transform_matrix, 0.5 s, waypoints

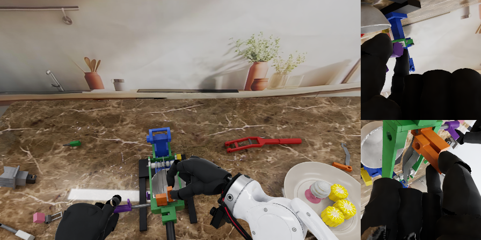R 377 15 163, -22 95 -21, -95 -16 26, 9, tips 13 -140 193, 19 -149 181, -25 -133 94, -8 -135 88, 8 -125 80. L 350 143 102, 51 -64 -57, 80 11 59, 13, tips -1 138 196, 5 154 185, -23 131 94, -13 128 84, 4 124 76. Camera 160 -10 625, 69 0 -73, 0 -100 0
right matrix: -0.216 -0.951 -0.221 0.377 -0.259 -0.162 0.952 0.015 -0.941 0.263 -0.212 0.163; gripper: 0.009; thumb: 0.013 -0.140 0.193; index: 0.019 -0.149 0.181; middle: -0.025 -0.133 0.094; ring: -0.008 -0.135 0.088; little: 0.008 -0.125 0.080
left matrix: 0.314 0.800 0.511 0.350 0.760 0.111 -0.640 0.143 -0.569 0.590 -0.574 0.102; gripper: 0.013; thumb: -0.001 0.138 0.196; index: 0.005 0.154 0.185; middle: -0.023 0.131 0.094; ring: -0.013 0.128 0.084; little: 0.004 0.124 0.076

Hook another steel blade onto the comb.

right matrix: -0.181 -0.970 -0.159 0.376 -0.204 -0.122 0.971 0.015 -0.962 0.208 -0.176 0.157; gripper: 0.000; thumb: 0.013 -0.139 0.194; index: 0.019 -0.150 0.181
left matrix: 0.313 0.800 0.512 0.351 0.760 0.112 -0.640 0.143 -0.569 0.589 -0.573 0.102; gripper: 0.000
